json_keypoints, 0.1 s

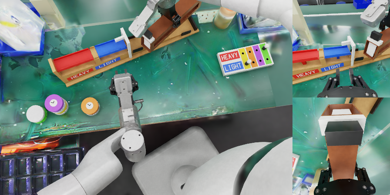R 546 -190 136, 0 -17 -98, 97 23 -4, 48. L 452 55 157, 87 -32 -37, -35 -94 -1, 23. Camera 192 124 948, 19 -12 -97, -53 -85 0
{"right": {"points": [546.1, -169.6, 253.9, 512.9, -198.4, 137.2, 578.5, -182.6, 134.2]}, "left": {"points": [348.0, 93.2, 201.6, 445.1, 34.8, 156.5, 459.8, 74.7, 156.8]}}

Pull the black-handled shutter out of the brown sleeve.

{"right": {"points": [550.2, -158.9, 260.7, 527.0, -179.6, 142.5, 573.3, -173.0, 141.5]}, "left": {"points": [348.0, 93.2, 201.5, 445.2, 35.2, 156.5, 459.8, 74.3, 156.8]}}
